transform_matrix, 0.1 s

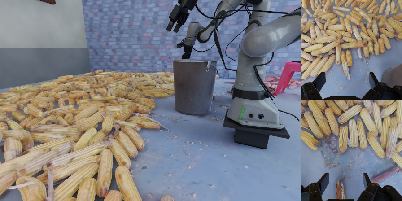R 491 -337 299, 23 -19 -95, -12 -98 17, 72. L 357 378 509, 51 0 -86, 0 -100 0, 88. Camera 55 1175 429, 44 -85 -30, -89 -46 0
right matrix: 0.966 -0.120 0.230 0.491 -0.076 -0.979 -0.191 -0.337 0.248 0.167 -0.954 0.299; gripper: 0.072
left matrix: 0.860 -0.003 0.511 0.357 -0.001 -1.000 -0.003 0.378 0.511 0.002 -0.860 0.509; gripper: 0.088

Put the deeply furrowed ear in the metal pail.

right matrix: 0.974 -0.151 0.168 0.532 -0.109 -0.965 -0.239 -0.332 0.198 0.215 -0.956 0.263
